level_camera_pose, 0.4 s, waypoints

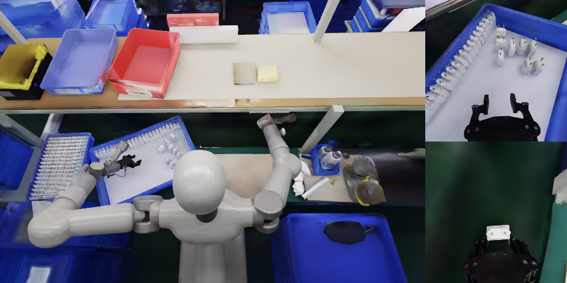R 413 1296 735, 55 82 16, 29 -1 -96, 36. L -458 1159 500, 41 71 57, 81 0 -58, 42. Camera 1313, -2 89 46, 100 2 0
R603824434555582516529499404036 L385790375541571557581500442042

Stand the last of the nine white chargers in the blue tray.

R603824434555582516529499404000
